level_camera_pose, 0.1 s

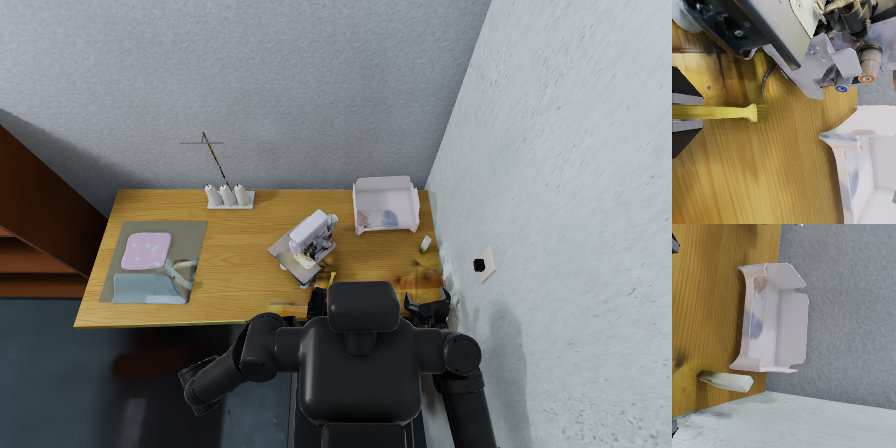R 272 1220 405, -13 29 95, 99 -2 14, 107. L -51 1334 422, 22 57 79, 96 0 -27, 12. Camera 1379, -1 88 47, 100 1 0
R568805351487529595599498514107 L487834355522557579596500473012

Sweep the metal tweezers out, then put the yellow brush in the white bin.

L488833356523557579596500472000
